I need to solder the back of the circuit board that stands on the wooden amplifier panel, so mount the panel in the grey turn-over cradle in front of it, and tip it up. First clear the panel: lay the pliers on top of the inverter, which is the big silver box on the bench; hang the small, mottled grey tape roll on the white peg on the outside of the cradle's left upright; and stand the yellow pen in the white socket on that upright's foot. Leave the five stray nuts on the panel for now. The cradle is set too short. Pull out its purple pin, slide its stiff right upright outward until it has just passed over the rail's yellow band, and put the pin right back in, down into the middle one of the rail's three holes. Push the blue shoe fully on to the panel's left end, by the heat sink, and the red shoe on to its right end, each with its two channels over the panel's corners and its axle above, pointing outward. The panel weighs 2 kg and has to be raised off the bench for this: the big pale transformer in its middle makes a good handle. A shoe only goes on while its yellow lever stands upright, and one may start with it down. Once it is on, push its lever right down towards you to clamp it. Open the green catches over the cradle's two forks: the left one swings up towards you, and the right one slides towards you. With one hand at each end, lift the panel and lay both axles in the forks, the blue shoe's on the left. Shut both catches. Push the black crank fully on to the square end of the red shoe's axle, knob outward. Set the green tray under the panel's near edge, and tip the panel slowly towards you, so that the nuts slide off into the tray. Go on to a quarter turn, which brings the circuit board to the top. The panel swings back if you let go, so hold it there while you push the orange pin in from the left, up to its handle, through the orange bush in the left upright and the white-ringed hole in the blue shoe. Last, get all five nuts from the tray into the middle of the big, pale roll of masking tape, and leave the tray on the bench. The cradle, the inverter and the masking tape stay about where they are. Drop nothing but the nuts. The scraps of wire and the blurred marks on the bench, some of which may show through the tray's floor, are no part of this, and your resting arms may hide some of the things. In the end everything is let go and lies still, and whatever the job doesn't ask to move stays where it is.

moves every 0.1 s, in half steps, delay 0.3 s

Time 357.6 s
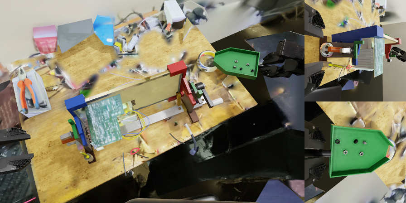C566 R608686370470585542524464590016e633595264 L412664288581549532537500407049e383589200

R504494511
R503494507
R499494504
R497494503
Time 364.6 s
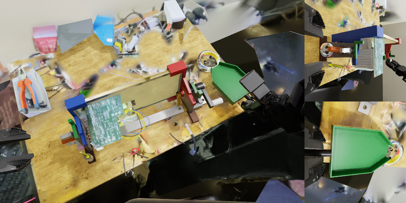C566 R588686333507583555576460551016e638597254 L412664288581549532537500407049e383589200

R496548489503506505490
R496548499
R498548502
R500526502500500500517
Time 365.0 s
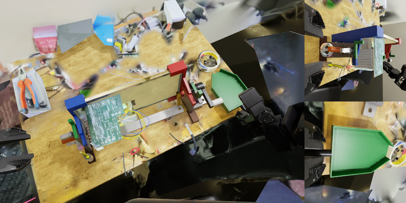C566 R587698328506580559583463542016e639599251 L412664288581549532537500407049e383589200

R500508500500500500517
R500500502500500500514
R498500500500500500507
hold
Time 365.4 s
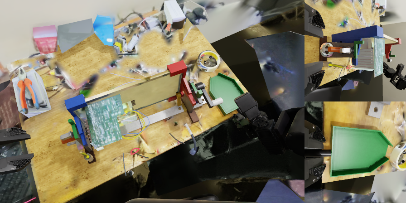C566 R587705328506580560583463541021e637605250 L412664288581549532537500407049e383589200

hold
hold
hold
R496474479
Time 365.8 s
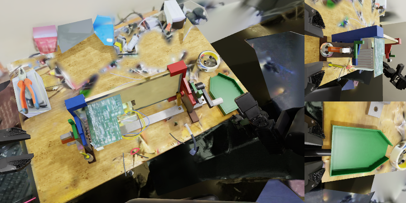C566 R587705328506580560583463541032e637603250 L412664288581549532537500407049e383589200

R494446460
R492418451500498500513
R489404445500498502513
R490408453502498500515
R489420457500498500510
R491456476500498500506e493430505
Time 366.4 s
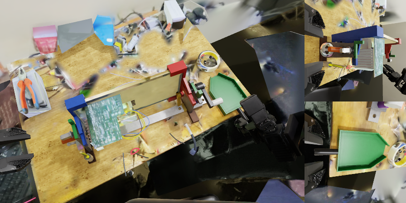C566 R586692320507580559584463541038e640591250 L412664288581549532537500407049e383589200

R497484495e494470507
R499502496
hold
hold
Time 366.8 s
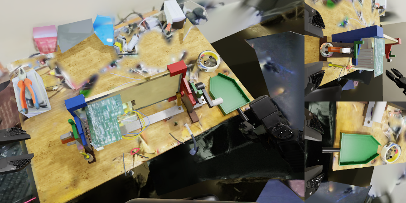C566 R585680314506580560583463541050e640573250 L412664288581549532537500407049e383589200

hold
hold
hold
hold
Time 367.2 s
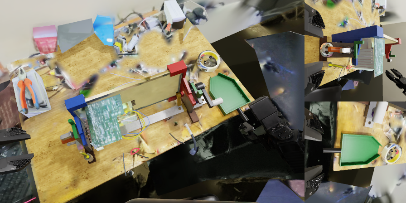C566 R585680313506580559583463541050e640573250 L412664288581549532537500407049e383589200

hold
hold
hold
hold
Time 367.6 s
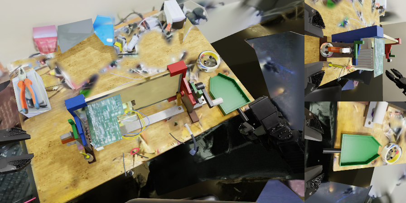C566 R585680313506580560583463541050e640573250 L412664288581549532537500407049e383589200

hold
hold
hold
hold
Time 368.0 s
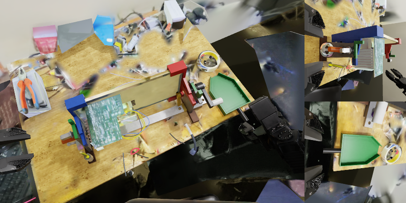C566 R585680313506580560583463541050e640573250 L412664288581549532537500407049e383589200

done
